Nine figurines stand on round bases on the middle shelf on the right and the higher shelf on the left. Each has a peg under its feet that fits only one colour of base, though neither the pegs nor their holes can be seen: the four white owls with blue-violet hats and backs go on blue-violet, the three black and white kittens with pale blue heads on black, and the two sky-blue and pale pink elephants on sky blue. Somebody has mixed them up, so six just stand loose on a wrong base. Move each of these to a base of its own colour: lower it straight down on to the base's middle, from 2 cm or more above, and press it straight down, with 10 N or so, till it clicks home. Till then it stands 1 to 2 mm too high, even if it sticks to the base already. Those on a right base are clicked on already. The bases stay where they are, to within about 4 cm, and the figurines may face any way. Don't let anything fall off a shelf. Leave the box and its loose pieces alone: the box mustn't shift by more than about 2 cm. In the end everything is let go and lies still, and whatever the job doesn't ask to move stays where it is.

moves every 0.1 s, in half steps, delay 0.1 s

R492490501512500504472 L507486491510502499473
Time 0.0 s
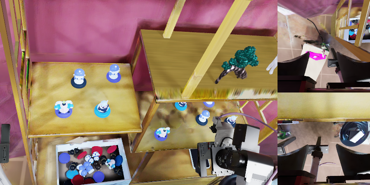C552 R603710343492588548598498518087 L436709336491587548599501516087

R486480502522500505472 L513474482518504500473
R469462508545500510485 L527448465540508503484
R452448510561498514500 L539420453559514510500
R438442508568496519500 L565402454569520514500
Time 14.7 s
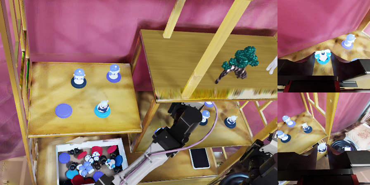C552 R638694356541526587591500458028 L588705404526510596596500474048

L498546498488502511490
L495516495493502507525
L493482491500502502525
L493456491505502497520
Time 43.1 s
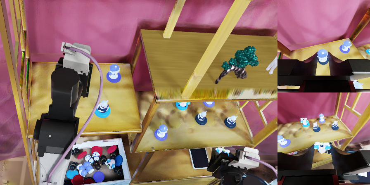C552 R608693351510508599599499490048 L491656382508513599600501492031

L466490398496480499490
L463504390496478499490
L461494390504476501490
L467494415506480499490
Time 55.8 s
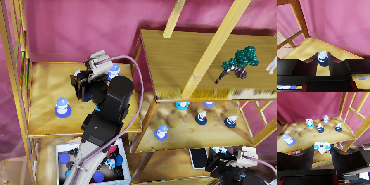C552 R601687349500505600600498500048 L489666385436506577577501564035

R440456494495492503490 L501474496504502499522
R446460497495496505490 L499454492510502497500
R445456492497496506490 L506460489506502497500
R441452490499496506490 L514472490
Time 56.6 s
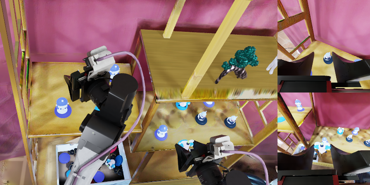C552 R564672343462506592592501538048 L490651375437504578578499563057

R375430487501476504490 L473472389498506500500
R369430486503472506490 L463496376496512499500
R373432497505470507490 L450518362494516499500
R376434507505468505490 L449528360497520495500
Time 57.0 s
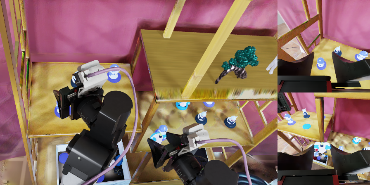C552 R541661341448505585585501552048 L482649354438506579579502562057

R378442523504470503490 L449534386497524495500
R380448536504472501490 L452540413497526495500
R400456551502484498490 L462542450494526499500
R413466559500494498490 L475544476492530503500
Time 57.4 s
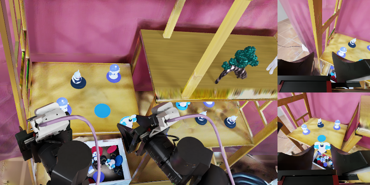C552 R520653347437504578578501563048 L468651331442506581581497558057

R434482568 L487540494491534505500
R453496574500502498490 L499538508491538507500
R465524562499502494490 L508532517491540505500
R467544546495500489490 L512528516493540505500
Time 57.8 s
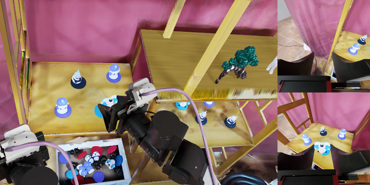C552 R510653357438506578578501562048 L459656324444507583583498556057

R476536527497498492490 L516522518494540503500
R485528520497500494490 L518520519494538503500
R492520517 L522520529494536503500
R496516516 L524522534494530501500
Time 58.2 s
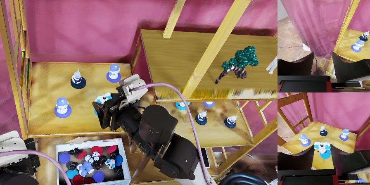C552 R507656359437508577577500563048 L457658323451508587587499550057

R496516516 L520518531494524501500
R496514516 L511512522496516501500
R494512513 L505510519496510501500
R495510509 L504510517496508501500
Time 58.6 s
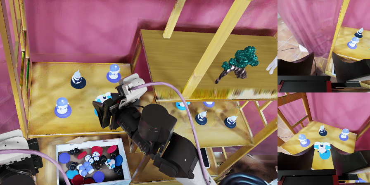C552 R507658360438509578578499563048 L460658325457509590590499544057

R499502504 L502512516496508501500
L500510514496506501500
R502496498 L502510514496506501500
R502496498 L500508512
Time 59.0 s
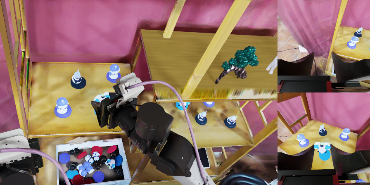C552 R507658361438510578578499563048 L460659326458509590591500542057

R502496498 L499506506
R502496498 L502502502
R502496498
R502496498
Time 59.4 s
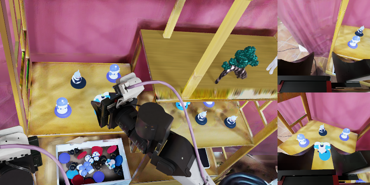C552 R507658361438510578578499563048 L459660327459510590591500542057

hold
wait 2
R513494494502500502490
R524490487
R524496487
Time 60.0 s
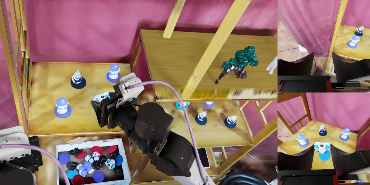C552 R507659361438510577578499563048 L459660327459510591591500541057

R524496489
R517506492
R511520495
R509526495
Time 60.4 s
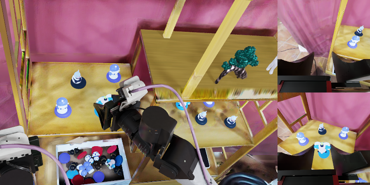C552 R508660360438509578578499563048 L459660327459510591591500541057

R511526495
R504534501499500496490
R497544504497500494490
R491562507494500487490
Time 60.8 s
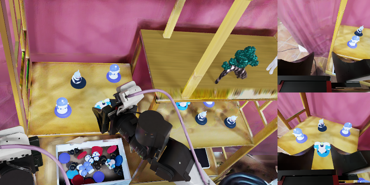C552 R507666361438511577578498563048 L459660327459510591591501541057

R487578508490500483490
R484600510485500476490
R480620513482500469490
R478622513482500467490
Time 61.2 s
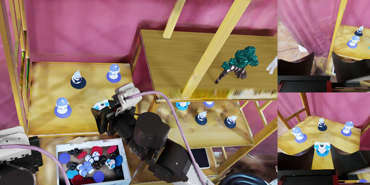C552 R507667361438509578578499563048 L459660327459510591591501541057

R478622515482500467490
R489572509489500480490
R498524502495500491490
R504504499499500496524
R511482495500500502524
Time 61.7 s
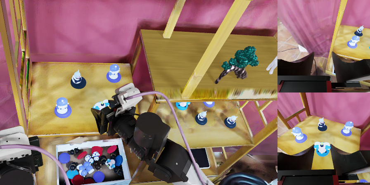C552 R507667361438510578578498563051 L460660327459510591591501541057

R515462494503500505520
R517432490506500513500
R518440486505500509500
R516460484
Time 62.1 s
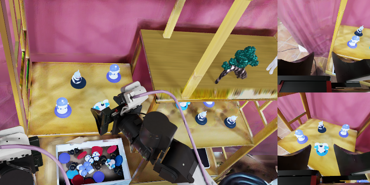C552 R511659359437505578578500563071 L460660327459510591591501541057

R517476466498498500500
R519476448496496499500
R516500429493488495500
R519516420493484493500
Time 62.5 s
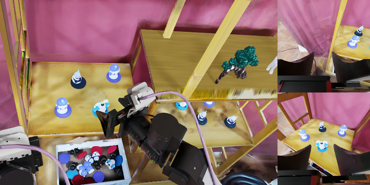C552 R512658353435510575575498566071 L460660327459510591591501541057

R539510421496482497500
R553504425499480504500
R563500436501482504500
R564502444501482504500
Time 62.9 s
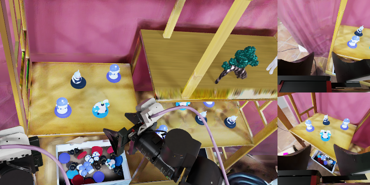C552 R521659342430510570570498571071 L460660327459510591591501541057

R546502458502484502500
R530508472500488500500
R508516489499492496500
R492522499497496494500
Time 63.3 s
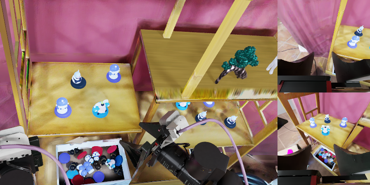C552 R528657337425506566566500575071 L460660327459510591591501541057

R488522502497496494500
R490520503497498494500
R492520503497498494500
R494518503
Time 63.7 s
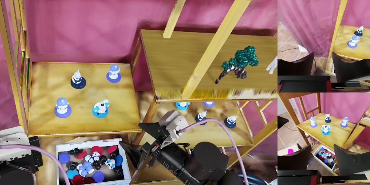C552 R527657337424507565565499576071 L460660327459510591591501541057

R494518501
R494518501
R496516501
R496512501
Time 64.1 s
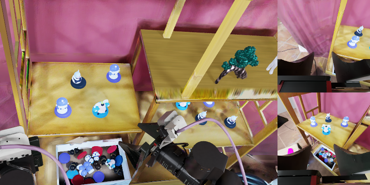C552 R527659337424509565565499576071 L460660327459510591591501541057

R498506502
hold
hold
hold
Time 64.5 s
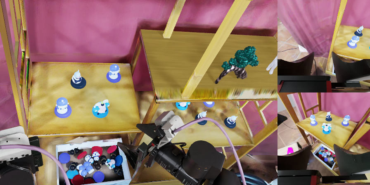C552 R526660337424510564565499576071 L460660327459510591591501541057

hold
hold
hold
hold
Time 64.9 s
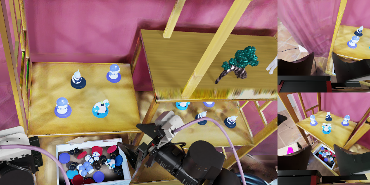C552 R527660337424510564565499576071 L460660327459510591591501541057

hold
hold
hold
hold
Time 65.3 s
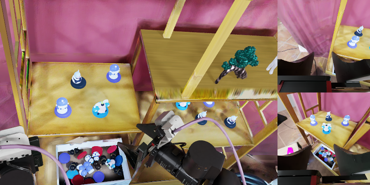C552 R527660337424510564565499576071 L460660327459510591591501541057

hold
hold
hold
hold
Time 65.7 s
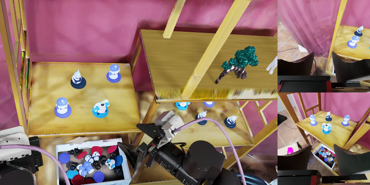C552 R527660337424510564565499576071 L460660327459510591591501541057

done
